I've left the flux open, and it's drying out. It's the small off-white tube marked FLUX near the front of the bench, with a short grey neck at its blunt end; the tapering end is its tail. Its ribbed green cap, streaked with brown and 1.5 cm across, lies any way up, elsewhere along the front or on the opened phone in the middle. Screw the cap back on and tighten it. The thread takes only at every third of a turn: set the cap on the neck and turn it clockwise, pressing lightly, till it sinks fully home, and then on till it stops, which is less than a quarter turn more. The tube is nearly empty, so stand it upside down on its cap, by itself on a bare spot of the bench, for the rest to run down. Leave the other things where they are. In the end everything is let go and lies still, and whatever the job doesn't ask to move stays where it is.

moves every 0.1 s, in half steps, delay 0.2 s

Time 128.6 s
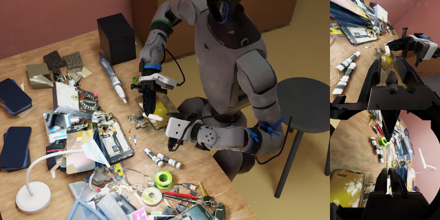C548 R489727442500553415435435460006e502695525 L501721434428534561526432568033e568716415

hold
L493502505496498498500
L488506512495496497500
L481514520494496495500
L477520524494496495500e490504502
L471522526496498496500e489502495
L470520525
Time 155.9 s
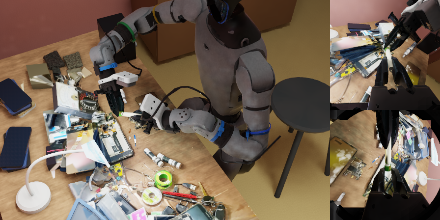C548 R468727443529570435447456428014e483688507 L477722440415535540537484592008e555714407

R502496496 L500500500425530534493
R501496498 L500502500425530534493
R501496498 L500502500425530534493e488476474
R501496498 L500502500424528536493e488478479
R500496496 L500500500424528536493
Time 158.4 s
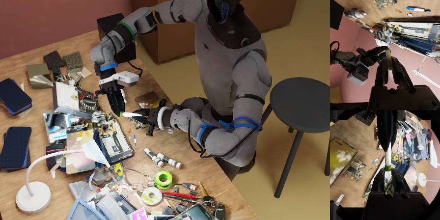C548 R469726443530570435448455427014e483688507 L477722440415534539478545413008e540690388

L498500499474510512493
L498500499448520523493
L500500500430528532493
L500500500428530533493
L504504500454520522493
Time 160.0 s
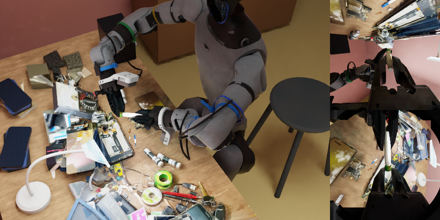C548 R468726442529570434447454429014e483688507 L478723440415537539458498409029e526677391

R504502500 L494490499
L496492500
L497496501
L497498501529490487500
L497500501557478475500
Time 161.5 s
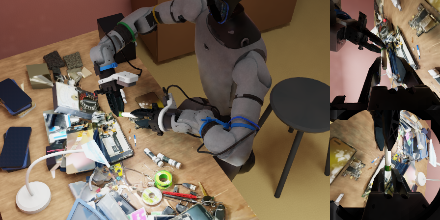C548 R468726442529570435447455428014e483688507 L478724440415537539542591506032e540693390

L492480503622454451500
L492480503622452451500
L494482504607460459500
L495484502591466465500
L497488501553480479500
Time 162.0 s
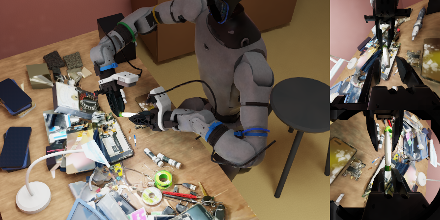C548 R469727442530570435448455428014e483688507 L478724440415536539551536578032e549703394

L498488504526492493500e508514515
L501494503507500499500e506510510
L502496505
L503494504
L503496508
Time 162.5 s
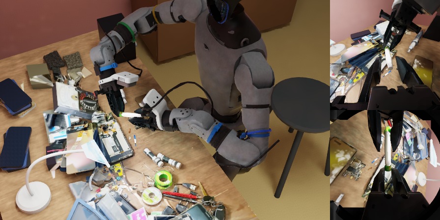C548 R468727442530570435447455428014e483688507 L477723440415535539543505590032e552707398

L504496506
L504498506
L503500504
hold
hold
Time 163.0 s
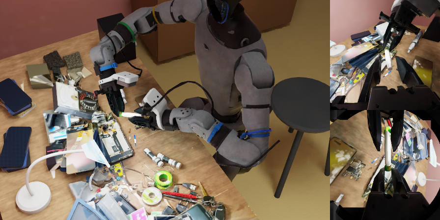C548 R468726442530570435447455428014e483688507 L477722440415534540544505590032e552707398

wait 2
L499498497500498500488
L495500497500498500488
L492500498500500500473
L494502499500500500479
L496500500500500500492
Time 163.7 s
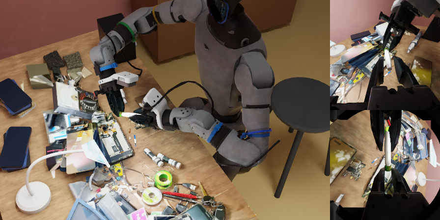C548 R468726442530570435447455428014e483688507 L477722440415534539543504590015e552708398

L496498500500500500493
L497498501500500500493
L498498499500500500493
L498498499479508510493
L498500499460516518493
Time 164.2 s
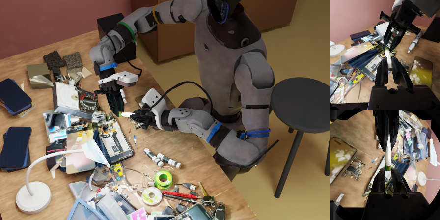C548 R468727443529570435447455428014e483688507 L477722440415534540544504590008e552707398

L499500502445522526493
L499500502442522527493
L500500500442522527494
L500500500500500500494
L500500500500500500494
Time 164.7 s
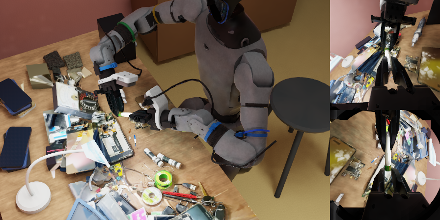C548 R468726442529570434447455429014e483688507 L476722440415535540552540575008e549704395

L497500496
L497498496491504505494
hold
hold
hold
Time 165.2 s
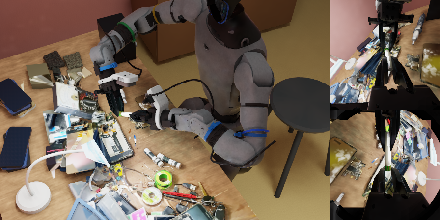C548 R468727443529570435447455428014e483688507 L476722440415535540552539576007e549704395

hold
L499498497473508514494
L498498499450518524494
L500500500433526532494
L502502501430528532493
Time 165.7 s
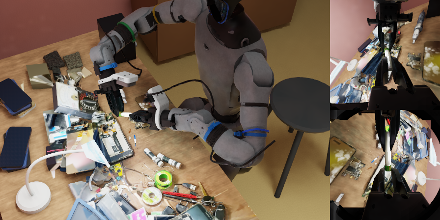C548 R468726442529569434447454429014e483688507 L476722440415535540553552567008e548702394

L502502501454518522493
L502502501477506511493
L500502500495500502492
hold
hold
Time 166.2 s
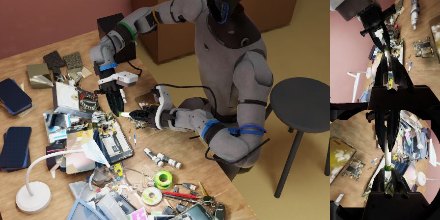C548 R468727443529570435447455428014e483688507 L476722440415535540551576541009e545698391

hold
R500500500500500500519
R500500500500500500519
R497500501500500500515
R490504506
R490504506
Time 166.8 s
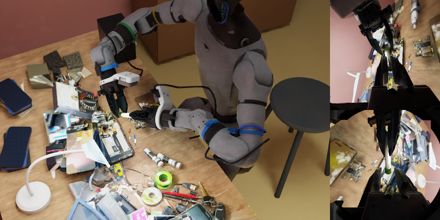C548 R470726442531569434449454427031e483688507 L476723440415535540551576541008e545699391

R493502505
R494502504
R482492518
R472484533502504501500
R460476554497514496500 L515492492495502493493
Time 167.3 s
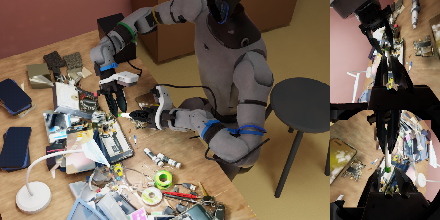C548 R469726443530570435448455428031e483688507 L476723440415535540551576541008e545698391

R453474568494526490500 L531484482488504483493
R449480580492536485500 L530484479478508467493
R448480582490542484500 L523488485471512454493
R448482582490544484500 L519494485467512446493
R448482582490546484500 L522502478465510440493
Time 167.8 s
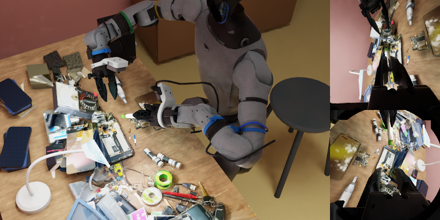C548 R459723457523568430434458438031e485686513 L479719437421548539560574531008e544692389

R456484567491538487500 L530510479466508438493
R464486556492530489500 L539516479466508438493
R480492530496516496500 L560534487464506438493
R491496518499508497500 L575542493463506439493
R498498508 L584548497461506438493
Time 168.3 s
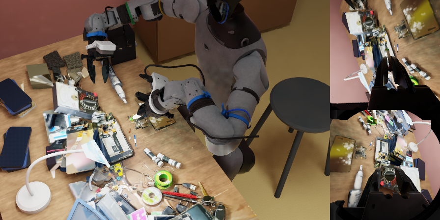C548 R450720471508562422415464462031e488685519 L485717435455585526589546503008e528678391

R500500504 L585544495460506440493
R498500504 L579556494464504446493
R498500504 L570568490466502452493
R498500504 L544570488478500469493
L521568486488496483493
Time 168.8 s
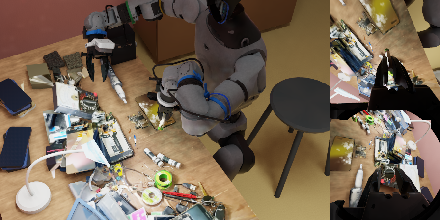C548 R450720472508562422415464463031e488684519 L502727437493600504599507486008e517674399

L504544487495494493493
L498522495
L497506496
L499504497
L499502497
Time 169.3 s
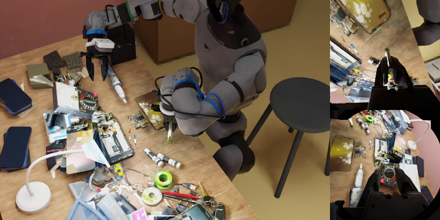C548 R450720472508562422414464463031e488684519 L505735436501600499599499487008e515678402

L500502496
L500502496
hold
hold
hold
hold
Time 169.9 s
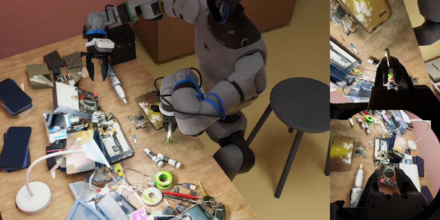C548 R450720472508562422414464463031e488684519 L504735436501600498599499488008e515678402

L500502500503500499493
L500506500
L498508499504500496493
L498508499504502496493
L498506499
L499506502
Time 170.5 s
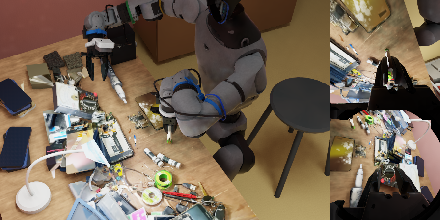C548 R450720472508562422414464463031e488684519 L504736435502600500599498488008e515679401

L499506502
L499508502
L499508502
L499508502
L499508502
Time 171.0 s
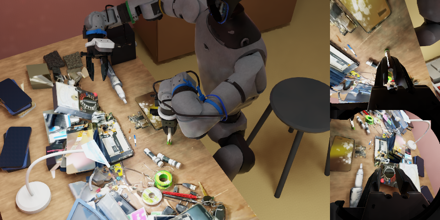C548 R450720472508562422414464463031e488684519 L504738435503600500599497488008e516679401

L499508502
L500500500
L500500500
L500498500
L500496500
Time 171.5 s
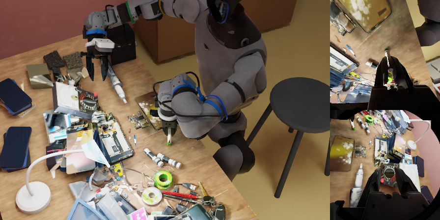C548 R450720472508562422414464463031e488684519 L504739435503600501599497488008e516680401

L500496500
L500496500
L500496500500498500529
L500496500500498500529
L500496500500500500521
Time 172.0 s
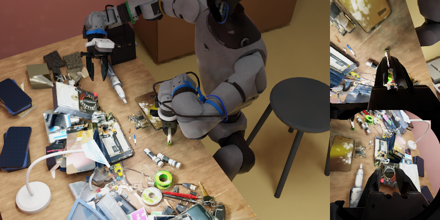C548 R450720472508562422414464463031e488684519 L504739435503600501599497488015e516679401

hold
hold
hold
hold
L500486500
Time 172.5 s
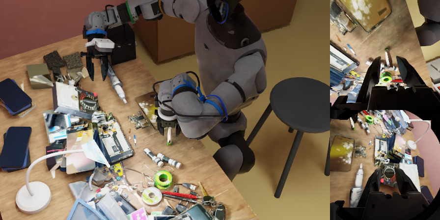C548 R450720472508562422414464463031e488684519 L504738435503600500599497488036e516679400

L499472502
L499452502
L500440500
L500432500
L502432501
L502446501
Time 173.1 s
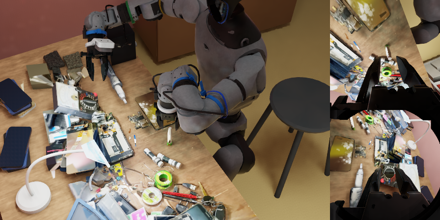C548 R450720472508562422414464463031e488684519 L504728434502600500599498487036e516672400

L502458501
L502478501
L500490500
hold
hold
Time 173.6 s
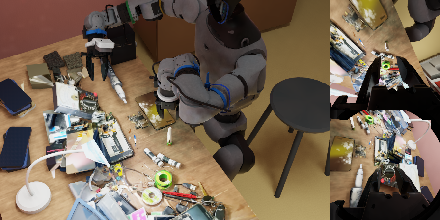C548 R450720472508562422414464463031e488684519 L504720435503600500599497487036e516666400

hold
hold
hold
hold
hold
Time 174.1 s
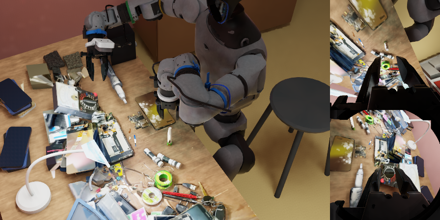C548 R450720472508562422414464463031e488684519 L504719434503600500599497487036e516666400

hold
hold
hold
hold
hold
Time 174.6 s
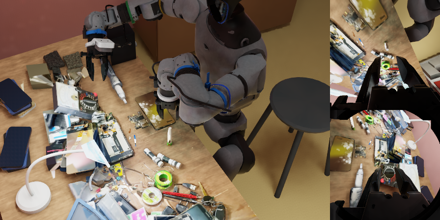C548 R450720472508562422414464463031e488684519 L504719434503600500599497488036e516666400

hold
hold
hold
hold
hold
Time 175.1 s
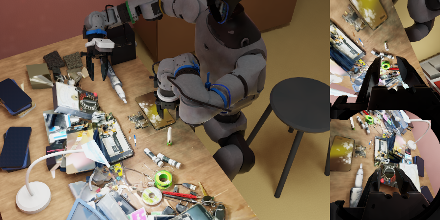C548 R450720472508562422414464463031e488684519 L504719434503600500599497488036e516666400

done
